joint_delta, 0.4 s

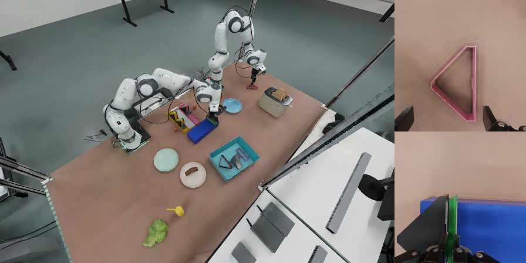R joints 86 42 -31 -85 24 121 49, 335 108 127, 0 0 -100, 3 -100 0, 7. L joints 7 -1 44 -156 1 155 10, 252 837 76, 0 0 -100, 65 -76 0, 84. Camera 871 -572 1204, -40 38 -83, 68 73 0

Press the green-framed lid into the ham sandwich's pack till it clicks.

R501471508452511545475493
